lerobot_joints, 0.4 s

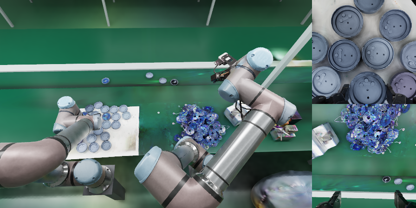R joints 44 -128 110 -94 -70 -42, 369 -368 434, 50 -3 -87, 0 100 -3, 88. L joints 90 -99 144 -135 -90 -54, 308 436 42, 0 0 -100, -81 59 0, 63. Camera -198 -4 1062, 56 -3 -83, -3 -100 1
{"right_j1.pos": 44.0, "right_j2.pos": -127.7, "right_j3.pos": 109.6, "right_j4.pos": -94.1, "right_j5.pos": -70.5, "right_j6.pos": -42.0, "right_grip.pos": 100, "left_j1.pos": 89.7, "left_j2.pos": -98.8, "left_j3.pos": 144.5, "left_j4.pos": -135.2, "left_j5.pos": -90.4, "left_j6.pos": -53.7, "left_grip.pos": 72}

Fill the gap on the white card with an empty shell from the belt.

{"right_j1.pos": 44.0, "right_j2.pos": -127.7, "right_j3.pos": 109.6, "right_j4.pos": -94.1, "right_j5.pos": -70.5, "right_j6.pos": -42.0, "right_grip.pos": 100, "left_j1.pos": 89.8, "left_j2.pos": -96.5, "left_j3.pos": 145.5, "left_j4.pos": -138.4, "left_j5.pos": -90.3, "left_j6.pos": -53.6, "left_grip.pos": 56}
